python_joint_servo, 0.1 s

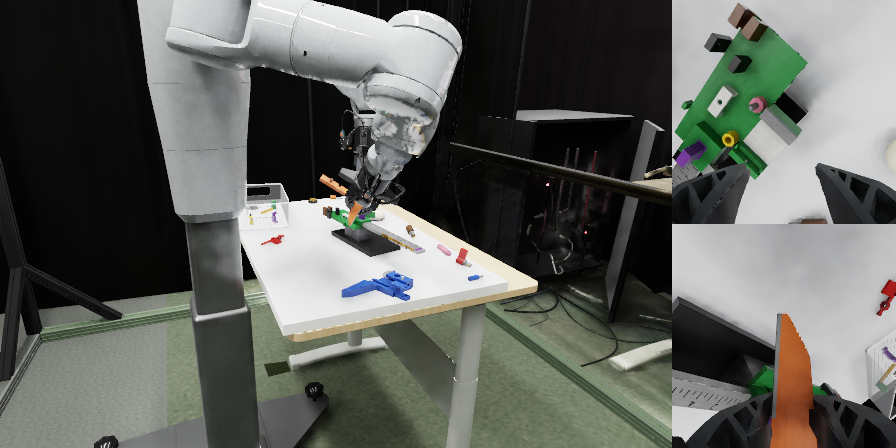R joints -17 -49 -14 -104 -86 -38 -7, 329 50 124, -9 64 -77, -78 43 45, 23. L joints -26 -64 76 -77 72 -37 40, 425 223 133, -16 -25 -95, 60 74 -30, 39. Camera -75 -883 422, 33 89 -32, 94 -35 0
right.servo_j([-0.291, -0.854, -0.237, -1.808, -1.493, -0.658, -0.119])
right.gripper.move(0.023)
left.servo_j([-0.459, -1.120, 1.318, -1.349, 1.261, -0.640, 0.705])
left.gripper.move(0.039)

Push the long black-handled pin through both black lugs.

right.servo_j([-0.272, -1.030, -0.182, -1.804, -0.982, -0.767, 0.465])
right.gripper.move(0.000)
left.servo_j([-0.413, -1.150, 1.322, -1.309, 1.278, -0.635, 0.692])
left.gripper.move(0.040)
